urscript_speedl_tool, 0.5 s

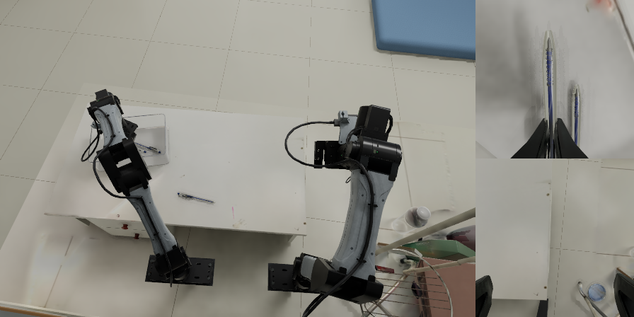R 269 681 366, 2 88 48, 100 -1 -3, 98. L -394 953 554, -3 100 6, 41 -4 91, 7. Camera 1258, 1 89 46, 100 -1 0

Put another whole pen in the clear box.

speedl(in_tool([0.000, 0.000, 0.000, 0.00, 0.00, 0.00]), a=5) # right
rq_move(0) # right
speedl(in_tool([0.002, -0.001, 0.017, 0.00, -0.01, 0.00]), a=5) # left
rq_move(255) # left
